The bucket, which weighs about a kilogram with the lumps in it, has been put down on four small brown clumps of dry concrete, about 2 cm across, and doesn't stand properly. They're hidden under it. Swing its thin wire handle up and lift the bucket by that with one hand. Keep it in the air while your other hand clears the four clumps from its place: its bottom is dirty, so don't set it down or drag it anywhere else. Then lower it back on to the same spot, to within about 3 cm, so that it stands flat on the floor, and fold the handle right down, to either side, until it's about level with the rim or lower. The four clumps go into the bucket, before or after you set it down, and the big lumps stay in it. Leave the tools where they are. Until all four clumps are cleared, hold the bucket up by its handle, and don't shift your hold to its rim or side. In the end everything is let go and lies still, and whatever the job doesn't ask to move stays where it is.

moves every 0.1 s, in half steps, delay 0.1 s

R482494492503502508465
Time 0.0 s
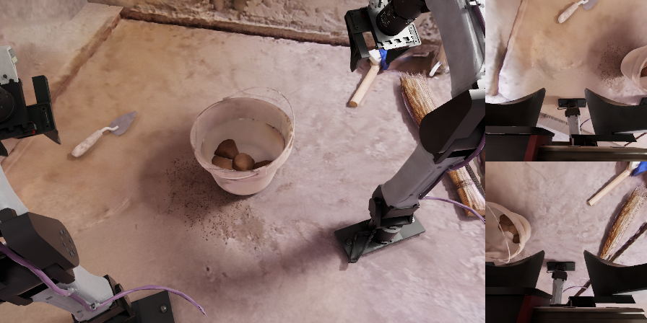C553 R569617407484589543595502531087 L403618348486589544595500530087

R465488484506502516465
R441480471510504527480
R422468460512504536500
R429466459510504535500
R425478457509506537500
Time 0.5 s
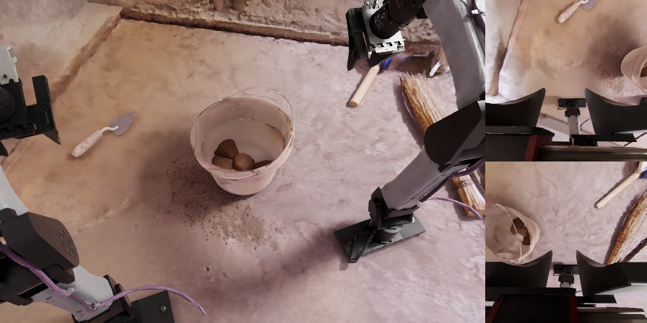C553 R562616404476585548595510529052 L403618348486589544595500530087

R418492458509506542500
R427498458506504536500
R430508455503506537500
R429520459505506537500
R432528456503506537500
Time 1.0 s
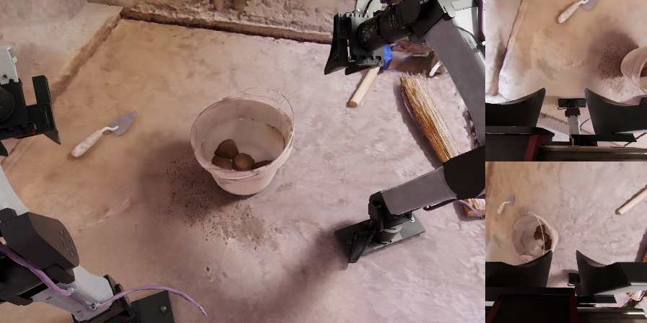C553 R548616398460573556591528529052 L403618348486589544595500530087

R436534457502508534500
R438538463503510532500
R444544468501510527500
R456548480498512519500
R468546494499512513500
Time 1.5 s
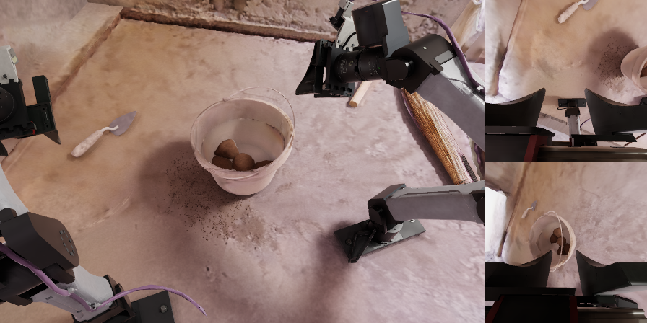C553 R533624391445560558583546531052 L403618348486589544595500530087

R475540502498510508500
R482530501500508504500
R486520502501506503500
R488518503
R489516504
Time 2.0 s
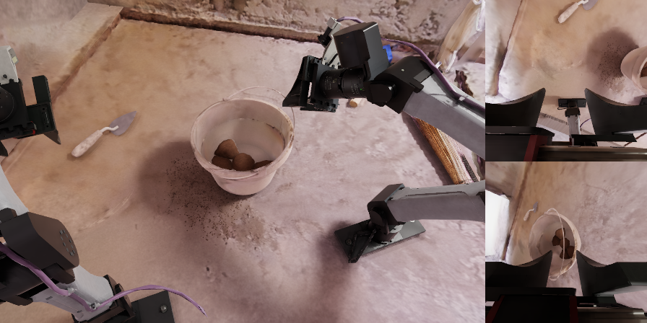C553 R528632391445558560582550528052 L403618348486589544595500530087

R489518504
R491518505
R491516505
R490516502
R492514503
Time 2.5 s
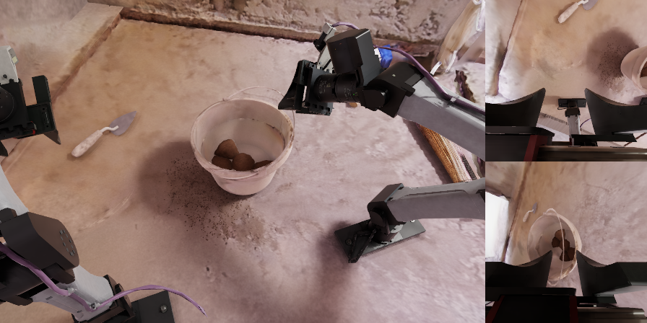C553 R526635392445558560582550527052 L403618348486589544595500530087

R495510502
R497506501
hold
hold
hold
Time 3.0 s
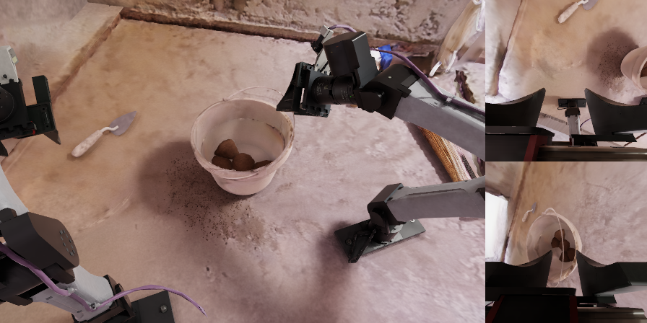C553 R525637392445558560582550527052 L403618348486589544595500530087

hold
hold
hold
hold
R500498500500500500460
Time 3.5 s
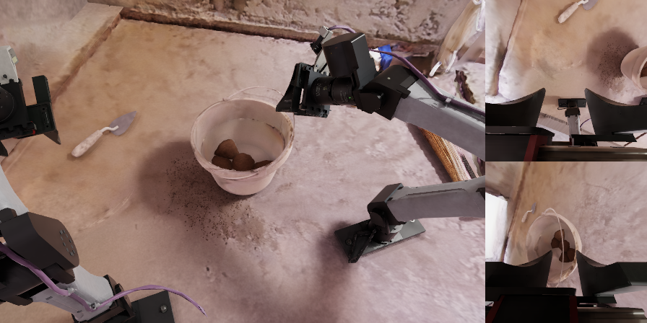C553 R525637392446558561583550527052 L403618348486589544595500530087

R500498500500500500460
R500498500500500500465
R500498500500500500487
hold
hold
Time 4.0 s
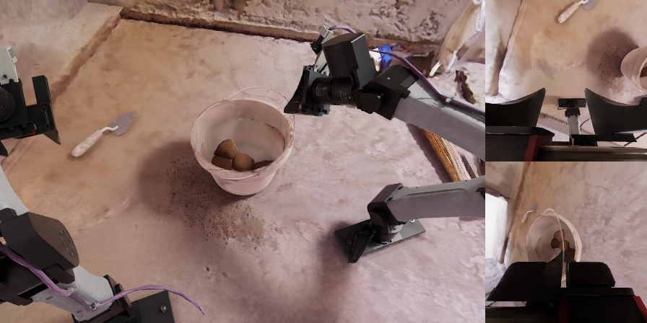C553 R525637392446558561583550526003 L403618348486589544595500530087

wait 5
R491484496503498493498
R482470492507498485498
R468452488510500478498
R459440488512500475498
R453438487512500475498
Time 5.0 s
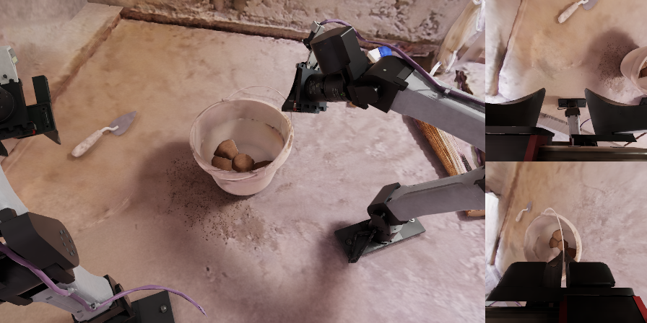C553 R522633390453562563588539527003 L403618348486589544595500530087

R450436490513500475498
R444440488514500478498
R440442488514500480498
R436448486514502480498
R434454485513502482498
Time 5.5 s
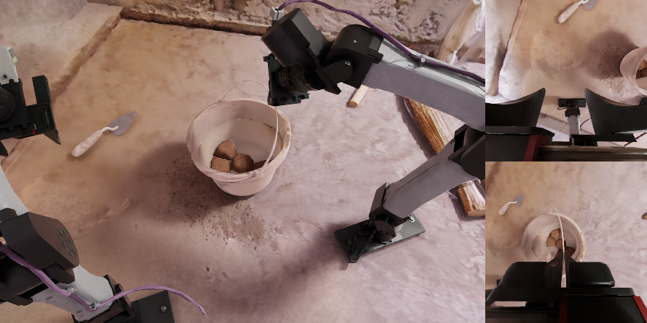C553 R512625387468567567594514532003 L403618348486589544595500530087

R451466491510504492498
R453464492510504493498
R452458489508504488498
R455442493505504494498
R465428499503506503498
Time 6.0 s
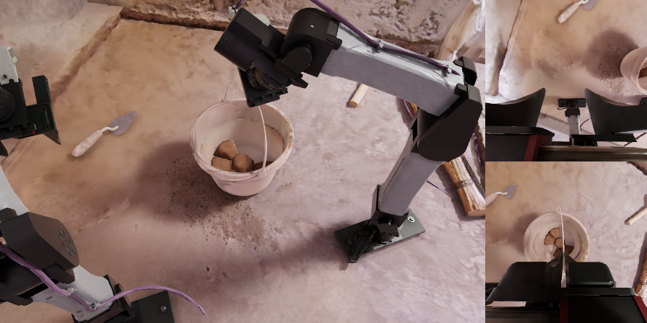C553 R503621383480570569594494534003 L403618348486589544595500530087

R482432505503506512498
R490432508508506521498
R498434510511508525498
R501436512513508524498
R502436514513508524498
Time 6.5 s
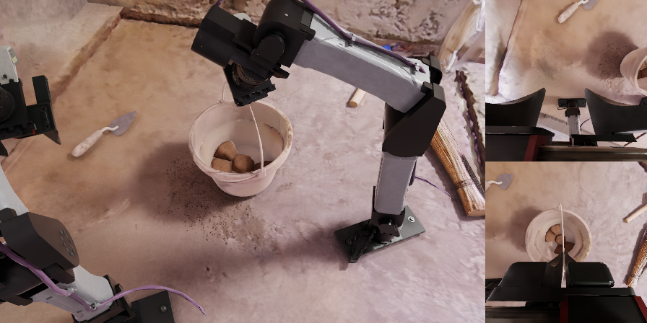C553 R500620381484575565593489535003 L403618348486589544595500530087

R502436514514508522498
R504438515514508522498
R507450514514508517498
R509464513513506510498
R514470508510504507498
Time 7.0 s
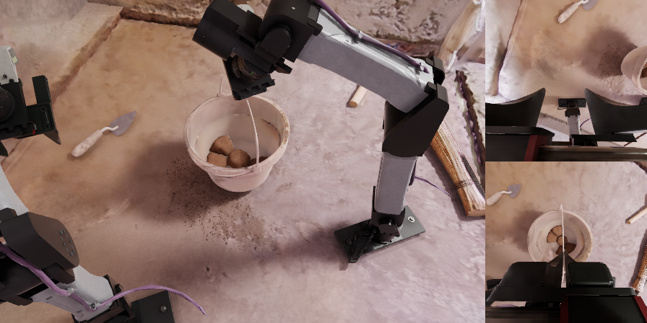C553 R498616382480572567594495533003 L403618348486589544595500530087

R513472506508502506498
R510476502504502506498
R506486501
hold
R498506499
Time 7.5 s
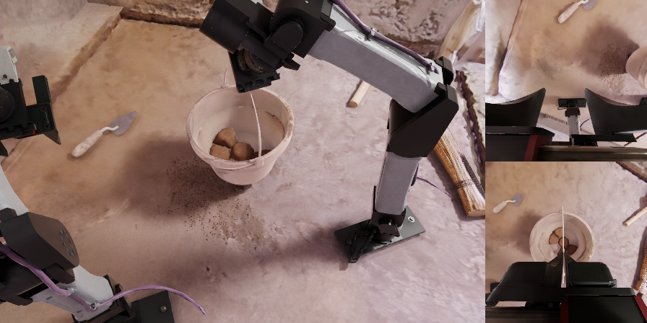C553 R500611383479568570595497531003 L403618348486589544595500530087

R498510499
R498510499
R498510499
R498508499
R498508499
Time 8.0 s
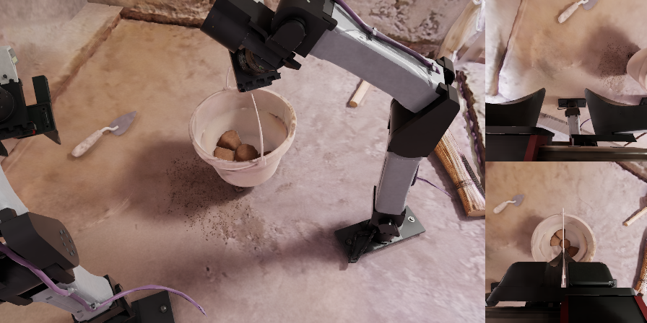C553 R500611383479568570595497531002 L403618348486589544595500530087

R498508499
R498508499
R498508499
R497508497499498497499
R498508495499496497499
R501508489499492497499
R503508484499486497499
R508508473499480497499
R516502461501474498499
R521496450500466500499 L521512507500508500461
R522494446500462500499 L542522515500516500461
R522498448501462498499 L562530522500524500478
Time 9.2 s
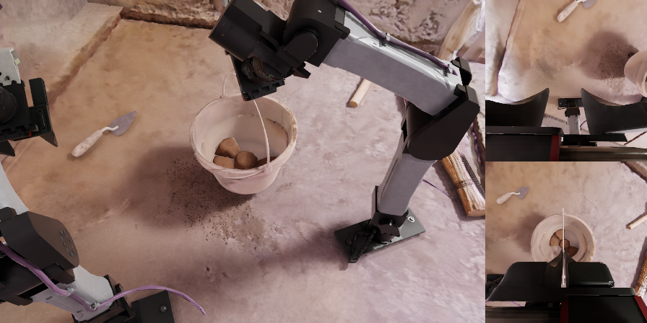C553 R501612378471568567591498542002 L404620348488590543596499528060

R519504449500462496499 L571524522503528503500
R516508450500462496499 L574524521505528504500
R510510465500470496499 L550512512505518503500
R507508461499470497499 L548514511505518503500
R507508457498466499499 L555518519505522503500
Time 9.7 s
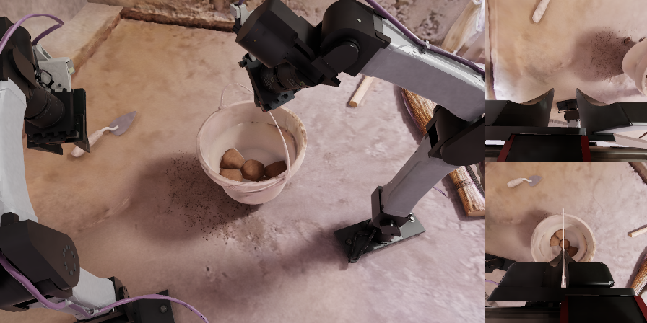C553 R505611370459568561581497558002 L418628353496590543600499510048

R511508448498462499499 L573524523504528502500
R507506457498468499499 L551514514504520502500
R506508454498466499499 L549516514504518502500
R504512453498464499499 L557520520504522502500
R507514446499460497499 L573528523504528502500
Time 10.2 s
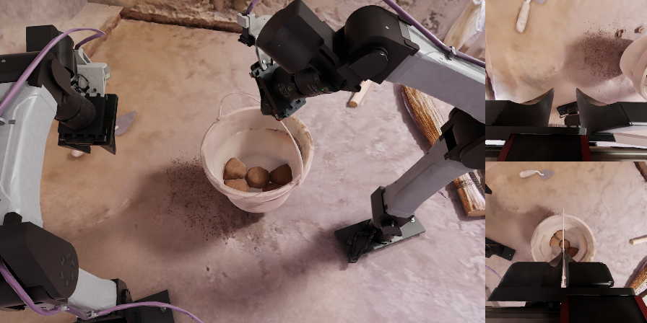C553 R508611364449567554571497570002 L429633358503590543600500494048

R503512455497468497499 L551518514504520500500
R502510453496466498499 L550524516502518501500
R503512451496464498499 L556528521502522501500
R507514442496458498499 L572536524500528500500
R502512453496466498499 L552530517497520501500
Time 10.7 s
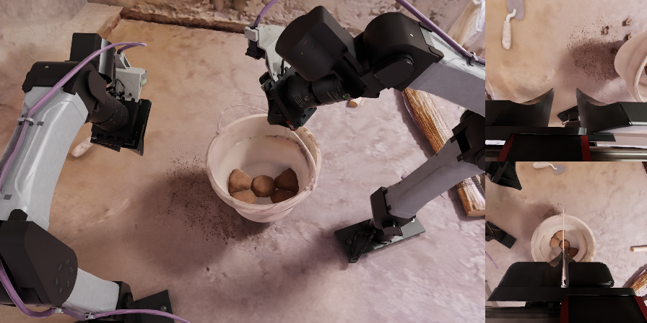C553 R511611357442567545559496581002 L442639362510590544597501477048

R499512449496464498499 L551532519497522501500
R498516446496462498499 L559534525500526500500
R503518440496456498499 L573542527497532501500
R499516449495464497499 L554534516496524500500
R498512446494462499499 L556532517498526499500
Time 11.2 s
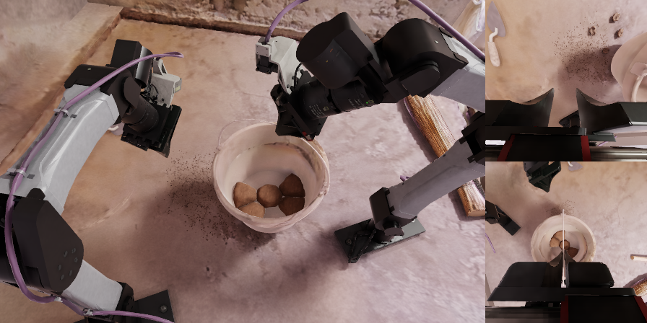C553 R514611350435567535544496590002 L454646366515590540593501462048

R500514443496460498499 L562532522501528498500
R503516435496456498499 L579540525498534499500
R500516447495462497499 L557534515496528500500
R499514445495462497499 L558532518498528499500
R501516441495460497499 L566524528503530497500
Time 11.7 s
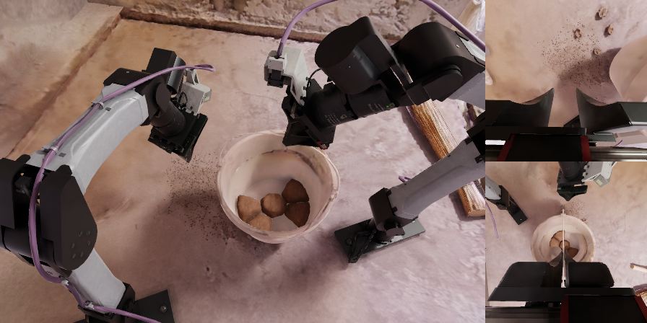C553 R516611344430567525529496596002 L464654369520592534586500449048

R504518434495454497499 L582532531503536497500
R502518444495462497499 L563520525502528496500
R501516441493462497499 L564512529504528495500
R502516439495460497499 L571508537507530494500
R503518435495456496499 L587516540507536494500
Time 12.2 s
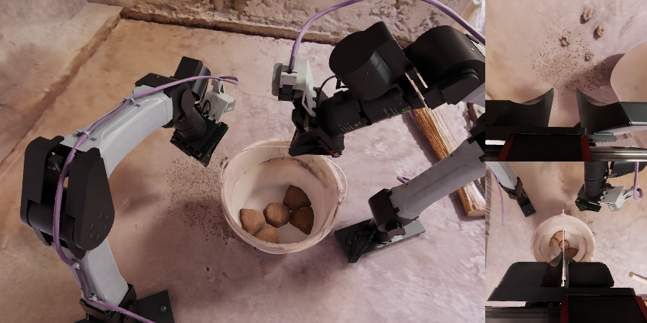C553 R518610337426566514514495599002 L475661373524593529577500436048

R502518444494462495499 L566514528504530495500
R501518445493464497499 L561512526504528495500
R503518446494466495499 L559504529507526494500
R504518447494466495499 L563504531507526494500
R501516450493468497499 L559506525505524494500
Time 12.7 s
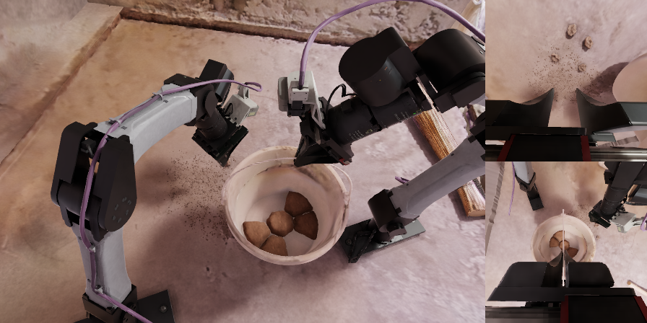C553 R520611332425566504500495600002 L486667377528593524566499425048

R501516454493470497499 L547502522505520494500
R502516453493468497499 L534494518505514494500
R502516448493468497499 L526488516505510494500
R503516446494466495499 L524486515507508494500
R501516450494470495499 L523488513505508494500
